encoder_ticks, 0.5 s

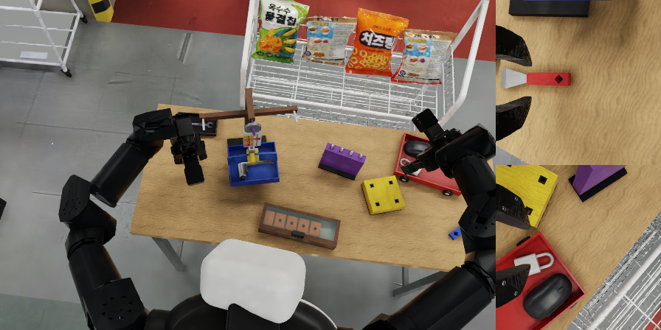R joints 74 -131 -46 -61 -72 37 38, 570 -453 96, 24 13 -96, 63 -78 5, 50. L joints -61 36 -59 -69 -42 -43 -80, 533 221 64, 13 4 -99, -31 95 0, 47. Camera -8 16 1328, 39 2 -92, 9 -100 2
2895,553,1522,1355,1231,2467,2483,50,1349,2454,1375,1262,1574,1560,1132,47

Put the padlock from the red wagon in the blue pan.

2956,518,1531,1480,1252,2408,2535,50,1349,2454,1375,1262,1574,1560,1132,48
